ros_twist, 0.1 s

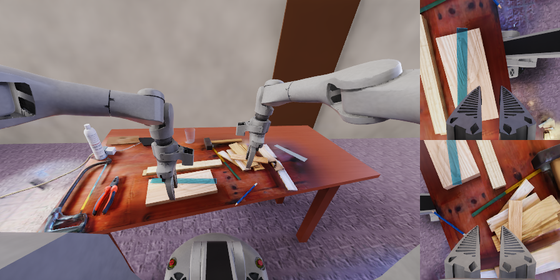R 384 -164 65, 1 11 -99, 99 -16 0, 62. L 200 180 58, 0 0 -100, -100 -3 0, 54. Base. Camera -240 26 561, 86 1 -51, 0 -100 -1

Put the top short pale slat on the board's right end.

right_twist: {linear: {x: 0.000, y: 0.000, z: 0.000}, angular: {x: 0.00, y: 0.00, z: 0.00}}
right_gripper: {position: 0.062}
left_twist: {linear: {x: 0.000, y: 0.000, z: 0.000}, angular: {x: 0.00, y: 0.00, z: 0.00}}
left_gripper: {position: 0.055}
cmd_vel: {linear: {x: 0.048, y: -0.005}, angular: {z: -0.02}}
